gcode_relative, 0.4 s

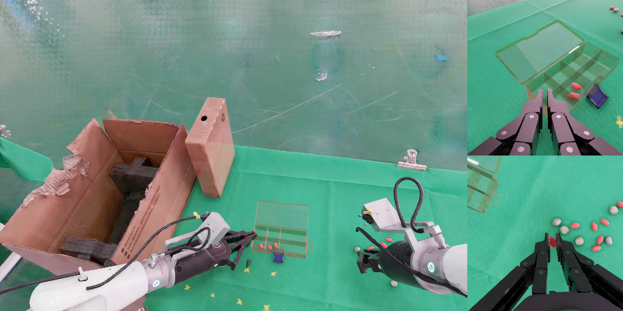R 523 -124 56, 40 20 -90, 47 -88 0, 9. L 532 140 40, 64 -57 -52, -67 -75 0, 4. Camera 227 28 725, 62 24 -75, 22 -97 -12

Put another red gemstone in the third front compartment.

T1 G91 G1 X1.7 Y45.9 Z0.7 A1.5 B-2.2 C1.6 S0.0
T2 G91 G1 X0.0 Y0.0 Z0.0 A0.0 B0.0 C0.0 S3.3
